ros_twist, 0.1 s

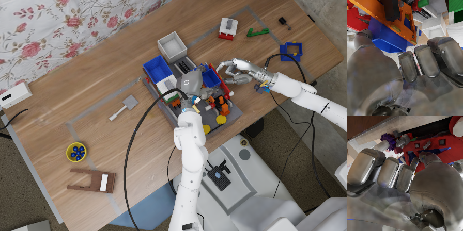R 505 -103 193, 18 95 -26, -98 19 0, 5, tips -54 -154 231, -53 -165 232, -29 -143 139, -8 -143 134, 11 -149 126. L 502 -52 234, -4 -51 -86, 100 -6 -1, 62, tips -72 133 222, -73 209 223, -33 153 124, -12 156 120, 8 161 112. Camera 275 271 1205, 20 -14 -97, -58 -81 0

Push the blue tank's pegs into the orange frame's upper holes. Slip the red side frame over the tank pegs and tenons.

right_twist: {linear: {x: -0.003, y: 0.035, z: -0.004}, angular: {x: 0.00, y: 0.00, z: 0.00}}
right_gripper: {position: 0.000}
right_thumb: {thumb_x: 0.000, thumb_y: 0.000, thumb_z: 0.000}
right_index: {index_x: 0.000, index_y: 0.000, index_z: 0.000}
right_middle: {middle_x: 0.000, middle_y: 0.000, middle_z: 0.000}
right_ring: {ring_x: 0.000, ring_y: 0.000, ring_z: 0.000}
right_little: {little_x: 0.000, little_y: 0.000, little_z: 0.000}
left_twist: {linear: {x: 0.000, y: 0.000, z: 0.000}, angular: {x: 0.00, y: 0.00, z: 0.00}}
left_gripper: {position: 0.020}
left_thumb: {thumb_x: 0.000, thumb_y: 0.000, thumb_z: 0.000}
left_index: {index_x: 0.000, index_y: 0.000, index_z: 0.000}
left_middle: {middle_x: 0.000, middle_y: 0.000, middle_z: 0.000}
left_ring: {ring_x: 0.000, ring_y: 0.000, ring_z: 0.000}
left_little: {little_x: 0.000, little_y: 0.000, little_z: 0.000}
